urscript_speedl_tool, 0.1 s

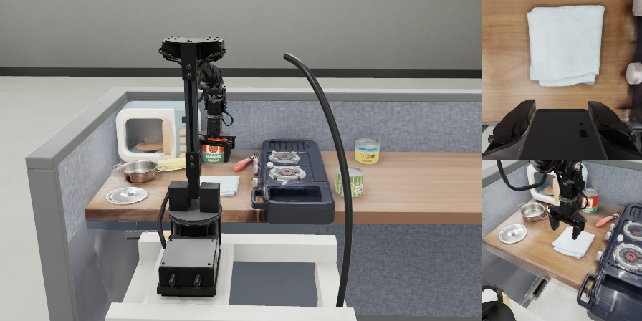R -65 431 1172, -5 100 0, 99 5 -9, 50. Camera 530, 0 35 94, 100 0 0

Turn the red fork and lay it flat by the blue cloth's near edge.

speedl(in_tool([0.125, 0.047, -0.008, -0.15, 0.00, 0.20]), a=5)
rq_move(47)
